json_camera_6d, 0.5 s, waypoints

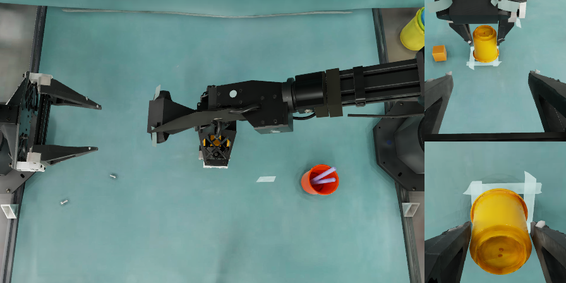R 6 -10 629, -4 20 98, 3 -98 20, 49. L -205 -24 493, 93 8 35, -1 98 -20, 66. Camera 668, 1 -21 -98
{"right": {"position": [0.006, -0.010, 0.629], "rotation": [-0.999, -0.035, -0.032, 0.028, -0.978, 0.204], "gripper": 0.049}, "left": {"position": [-0.205, -0.024, 0.493], "rotation": [0.355, -0.188, -0.916, -0.009, 0.979, -0.205], "gripper": 0.066}}

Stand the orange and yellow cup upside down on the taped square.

{"right": {"position": [0.005, -0.010, 0.630], "rotation": [-0.999, -0.037, -0.040, 0.028, -0.978, 0.204], "gripper": 0.036}, "left": {"position": [-0.205, -0.024, 0.493], "rotation": [0.350, -0.191, -0.917, -0.012, 0.978, -0.208], "gripper": 0.067}}
